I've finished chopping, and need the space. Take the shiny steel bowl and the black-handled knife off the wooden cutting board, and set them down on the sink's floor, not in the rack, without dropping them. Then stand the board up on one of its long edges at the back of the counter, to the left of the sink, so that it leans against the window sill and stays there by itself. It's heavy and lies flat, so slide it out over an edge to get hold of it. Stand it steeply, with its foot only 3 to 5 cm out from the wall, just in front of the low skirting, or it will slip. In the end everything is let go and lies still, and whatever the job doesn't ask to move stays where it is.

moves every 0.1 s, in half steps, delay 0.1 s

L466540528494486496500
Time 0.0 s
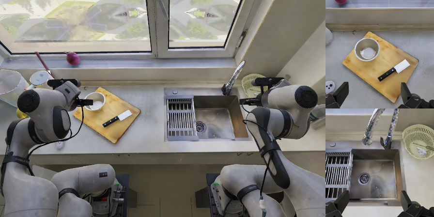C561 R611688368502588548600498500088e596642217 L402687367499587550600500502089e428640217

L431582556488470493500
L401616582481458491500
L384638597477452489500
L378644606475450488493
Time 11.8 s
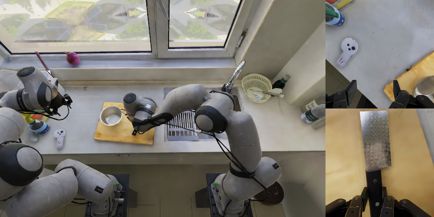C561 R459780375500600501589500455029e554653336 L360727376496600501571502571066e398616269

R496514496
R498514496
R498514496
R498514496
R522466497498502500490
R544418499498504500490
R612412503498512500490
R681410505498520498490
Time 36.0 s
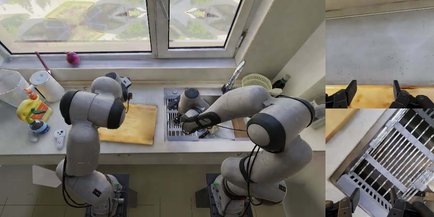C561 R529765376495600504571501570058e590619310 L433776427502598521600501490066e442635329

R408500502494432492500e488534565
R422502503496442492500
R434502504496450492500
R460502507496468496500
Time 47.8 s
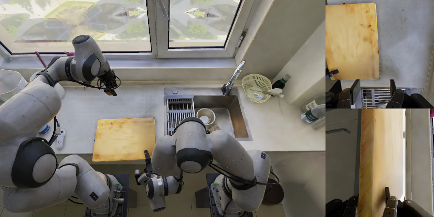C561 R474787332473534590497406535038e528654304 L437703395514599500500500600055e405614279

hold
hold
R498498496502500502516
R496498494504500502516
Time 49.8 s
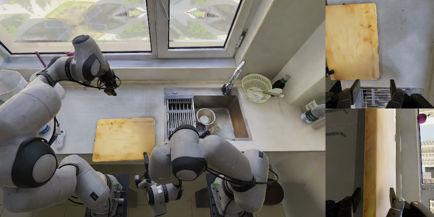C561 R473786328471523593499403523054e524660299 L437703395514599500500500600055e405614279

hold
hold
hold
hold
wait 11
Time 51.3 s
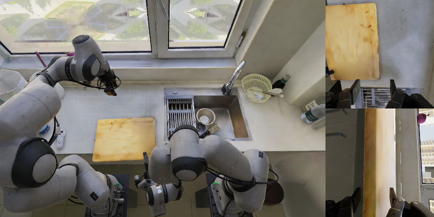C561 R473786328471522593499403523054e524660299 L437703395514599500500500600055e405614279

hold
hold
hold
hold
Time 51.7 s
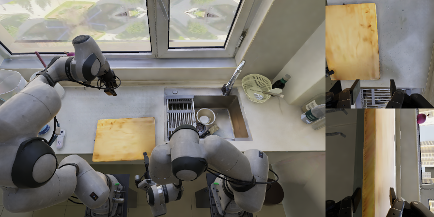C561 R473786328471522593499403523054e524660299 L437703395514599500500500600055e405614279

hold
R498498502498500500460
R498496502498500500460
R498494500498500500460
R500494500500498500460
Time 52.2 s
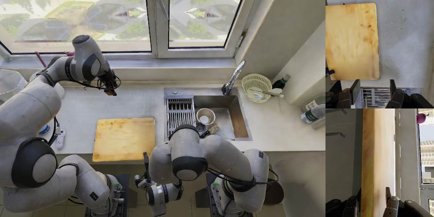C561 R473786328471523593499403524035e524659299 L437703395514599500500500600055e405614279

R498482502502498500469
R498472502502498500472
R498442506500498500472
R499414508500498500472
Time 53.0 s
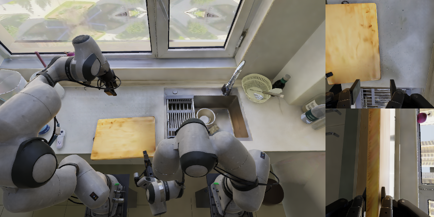C561 R473775329471529591497404529024e533647300 L437703395514599500500500600055e405614279

R497332572454498501476
R499336578452498503490
R503348582452498503490
R503358580454498503490
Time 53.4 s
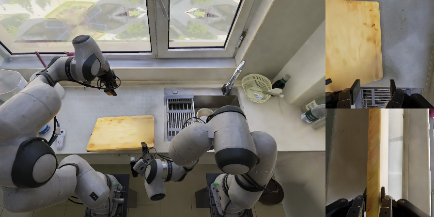C561 R472757338472553580495416554023e557625298 L437703395514599500500500600055e405614279

R501368586454500503490
R498376592452500503490
R492390597454500505490
R488402599456500507490
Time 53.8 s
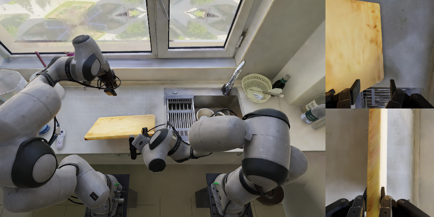C561 R473741349474573563494434575022e574616290 L437703395514599500500500600055e405614279

R485424587466500506490
R485442573474500506490
R484452567476498504490
R484456569474498502490
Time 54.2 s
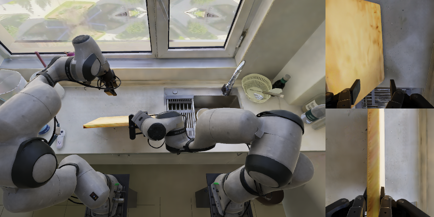C561 R473732361474584547495450586022e578615289 L437703395514599500500500600055e405614279

R485458575472498502490
R483462579472500502490
R480466591466500500490
R476468604460500499490
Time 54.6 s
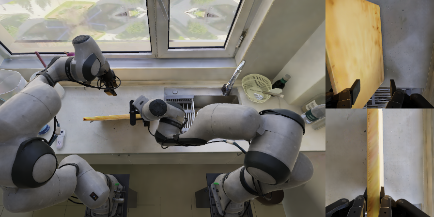C561 R473726370473590534496463593021e578616292 L437703395514599500500500600055e405614279

R474470628450498497490
R471474648444498498490
R469486640448498499490
R466496626456498501490
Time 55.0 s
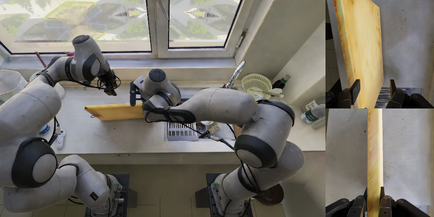C561 R474722385475596513496486599021e575619302 L437703395514599500500500600055e405614279

R467502586472498502490
R471506550486498503490
R472506528494498502490
R475506514
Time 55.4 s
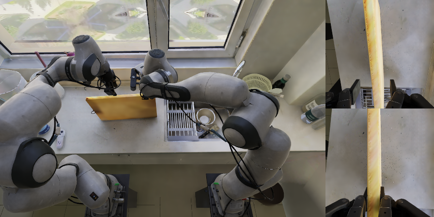C561 R473721396475597500496499600021e572625315 L437703395514599500500500600055e405614279

R477506509
R477506509
R477506509
R477506509
R477506509
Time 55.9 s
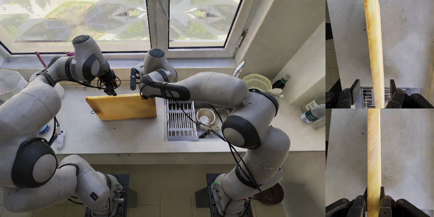C561 R472721396475597499496500600021e572625315 L437703395514599500500500600055e405614279

R482506507
R490506505
R496506502
R500500500
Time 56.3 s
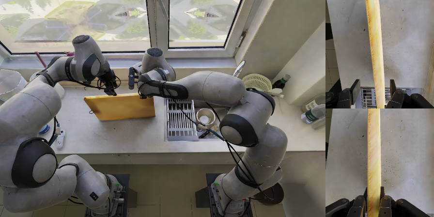C561 R470721397474596499495500600021e571626317 L437703395514599500500500600055e406614279

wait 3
L500538502500492500500
L500578504500484500500
L502602500500484500500
L504608496498488500500
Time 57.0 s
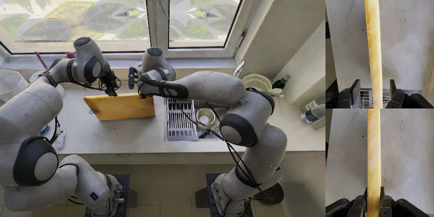C561 R470721397474596498495500600021e571627317 L437708396513599501496499600055e406614280

L506592494498494498494
L508576494498496496494
L508550494500498496492
L508528494
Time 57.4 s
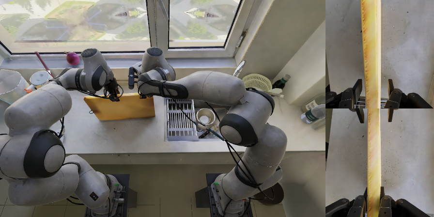C561 R470721397474596498495501600021e571627318 L436722396511599501493500600049e409614284

L508512496500500494500
L508504496500500494500
L508502496500502494460
L506502496500502494460
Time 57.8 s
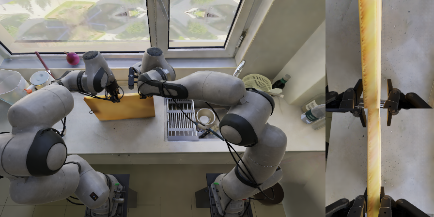C561 R470721397474597498495501600021e571627318 L437724396512599501492500600044e410614285

L504502496500502496460
L502502496500500498467
R500500500500500500540 L500500498502500500475
R500500498502500502540 L500500500502500500479
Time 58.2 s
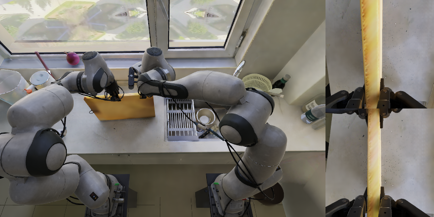C561 R470721397474597498495501600021e570627318 L437724395514599500493501600021e410614285

R500500500502500502540 L500500500502500500479
R506500504500502500531 L500500500502500500479
R539460510502502500521
R567418512502504500512
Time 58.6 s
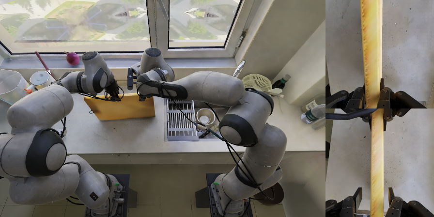C561 R468721396474597498494501600054e571626317 L437724395514599500493501600021e410614284

R599388506
R618370493
R642388471 L499458510
R663414454 L499416520
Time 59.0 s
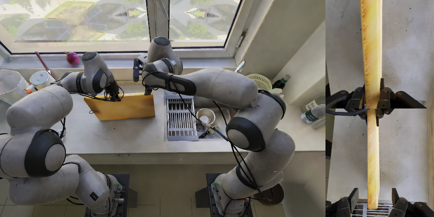C561 R479706399474596499496500600061e576622311 L437724395514599501493500600021e410614284

R679442441500498500510 L498394562500502500490
R686456434500498500510 L499372604500504500490
R682458434500500500513 L500394662500506500490
R676458435502500500505 L503428706502508500490
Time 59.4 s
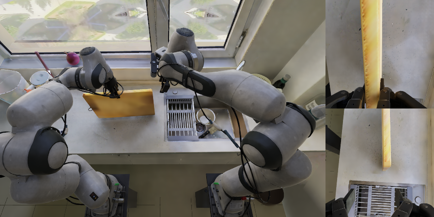C561 R502695395474596498495501600072e584616295 L436719400515599501493500600021e412614288

R653460440502500500509 L508452720500510504490
R633464446502500502505 L512466720498510506490
R584482459502500502508 L515466709497512508490
R540498471 L517460699496512504490e570616686
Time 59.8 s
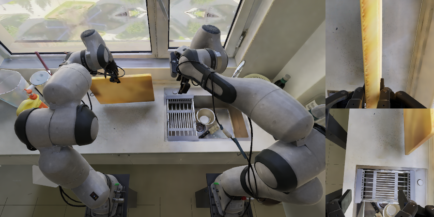C561 R524687389475597498495500600081e589613281 L435717427515599502495498600021e427620309

R515510481 L517456679496512502490e535622668
R507514486 L518454661496510498490
R505512490 L516456629496508498490
R503508492 L517458605496506496490
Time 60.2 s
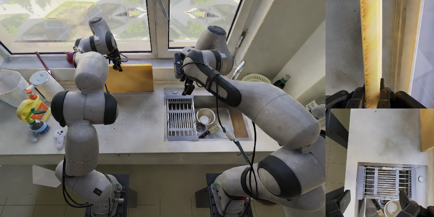C561 R527687387475597499495500600084e590613277 L435720451513599501498499600021e436635331

R504506494 L520454567498506496490
R504504494 L522450537498504496490
R506504496 L523442515
R506502498 L522436501498502494490
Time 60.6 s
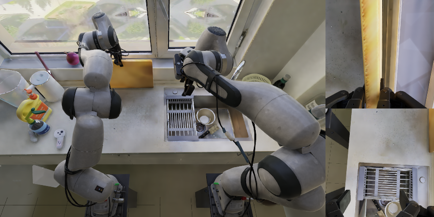C561 R526688386475597498495501600084e590613277 L434723462511599501499499600021e435646342

R506500502 L522434497498502494490
R504498504 L518436495498502494490
R502500504 L518442495498500494490
L516456495
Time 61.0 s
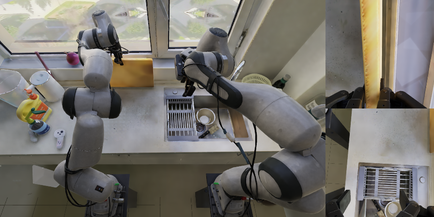C561 R527688386474597499495500600084e590613275 L435719463512599501500499600021e435647342

L516472495
L512486493
L508498494
L504504494
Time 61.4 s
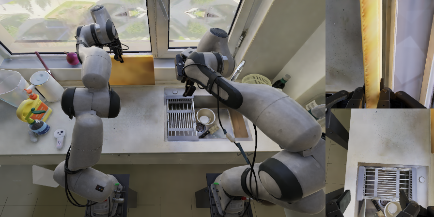C561 R527688386474597499495500600084e590613275 L437714462514599500500500600021e434647343

L500504496
L498502496
L498502498
L498502498
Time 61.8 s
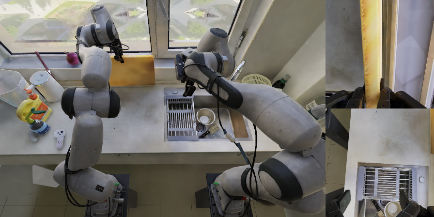C561 R527688386474597499495500600084e590613275 L437714462514599500500500600021e434647343

L500502496
L500502496
hold
hold
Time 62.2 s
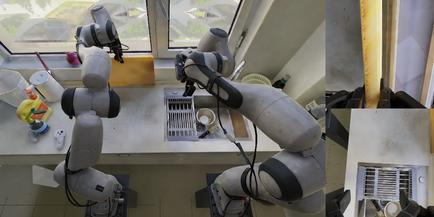C561 R527688386474597499495500600084e590613275 L437715462514599500499500600021e434647343

hold
hold
hold
hold
hold
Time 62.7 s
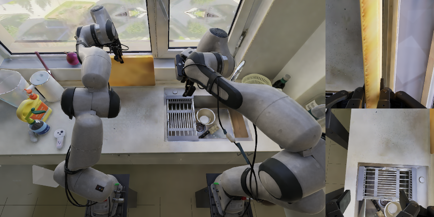C561 R527688386474597499495500600084e590613275 L437715462514599499499501600021e434646342

hold
hold
L498502504
L498502504
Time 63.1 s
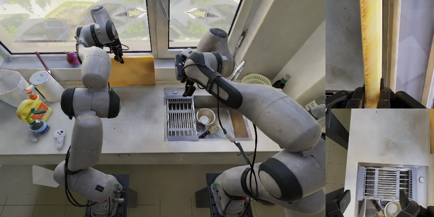C561 R527688386474597499495500600084e590613275 L437715461514599499499501600021e434646342

L498502504
L498502504
hold
hold
hold
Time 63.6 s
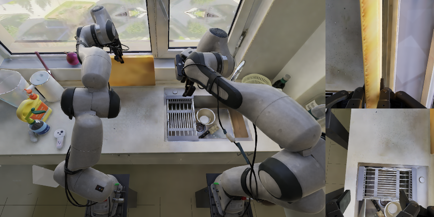C561 R527688386474597499495500600084e590613275 L437715462514599500499500600021e434646342

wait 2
L498530506
L499560510
L499568510
L501568508
L502548506
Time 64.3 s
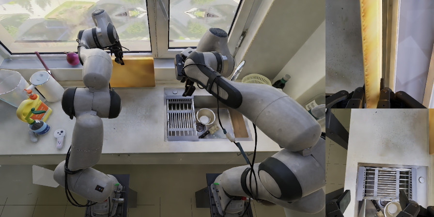C561 R527688386474597499495500600084e590613276 L437721462514599500499500600021e434647342

L504526506
L504508506
L504506504
L502506504
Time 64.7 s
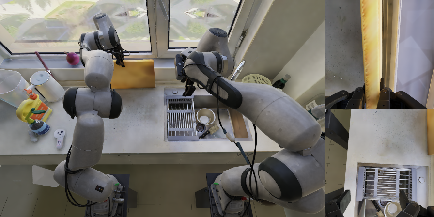C561 R527688386474597499495500600084e590613276 L437724462514599500499500600021e435648343

L502506504
L502506504500500500521
L502506504500500500521
L500506504500500500521
L496516496496500500513
